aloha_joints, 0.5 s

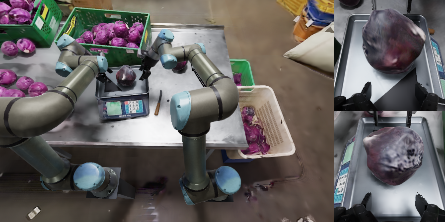R joints 104 -60 79 -112 -58 98, 603 136 186, -8 53 -85, 99 14 0, 74. L joints 90 -76 100 -118 -117 -98, 577 318 187, 6 -45 -89, -99 -13 0, 74. Camera -118 -44 1032, 48 1 -87, 3 -100 0
[1.573, -1.329, 1.741, -2.065, -2.039, -1.712, 0.85, 1.823, -1.053, 1.372, -1.957, -1.019, 1.714, 0.84]

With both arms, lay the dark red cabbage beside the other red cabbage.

[1.541, -1.312, 1.774, -2.129, -2.036, -1.748, 0.85, 1.857, -1.020, 1.370, -2.008, -1.023, 1.755, 0.84]
